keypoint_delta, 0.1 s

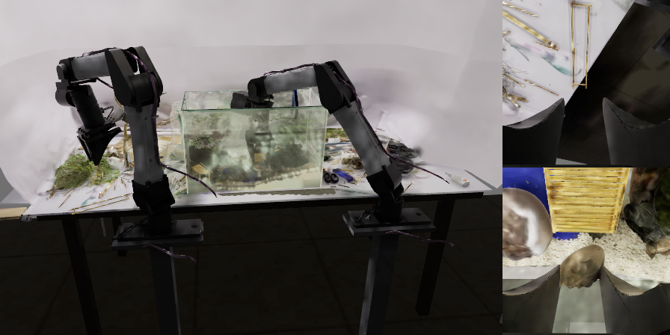R 28 509 1182, -2 100 4, 100 1 9, 40. L -443 430 1044, 21 98 7, 60 -7 -80, 42. Camera 578, 0 40 91, 100 0 0

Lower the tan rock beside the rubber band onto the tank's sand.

R494516496538500498458500491 L500500500503500496497500504
